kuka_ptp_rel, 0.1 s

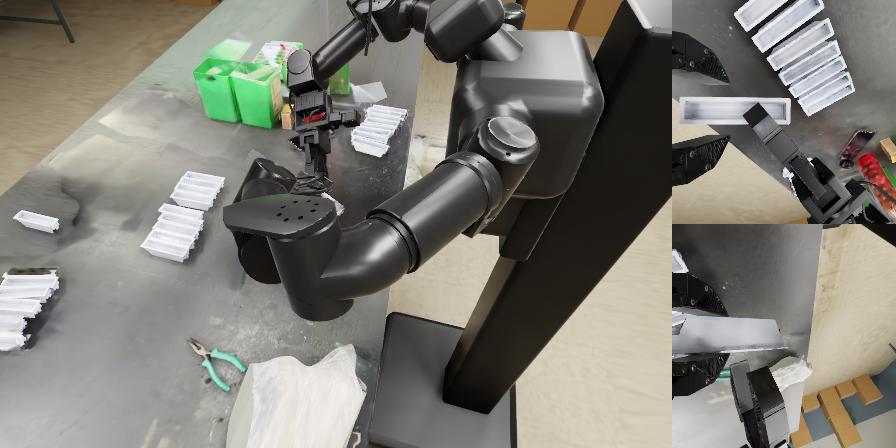R joints 88 -144 -59 -75 11 -60 4, 350 -9 187, -29 79 -54, 23 60 76, 38. L joints 75 120 62 -120 139 36 11, 325 41 215, -4 -68 -73, -37 -67 64, 56. Camera 82 711 893, 20 -65 -73, -96 -29 0

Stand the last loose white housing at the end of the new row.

R: PTP_REL {A1 -0.11, A2 0.06, A3 0.01, A4 -0.12, A5 -0.10, A6 0.03, A7 0.08}
R: GRIP(31.6)
L: PTP_REL {A1 0.21, A2 0.15, A3 -0.07, A4 -0.05, A5 -0.15, A6 -0.27, A7 0.01}
L: GRIP(56.1)
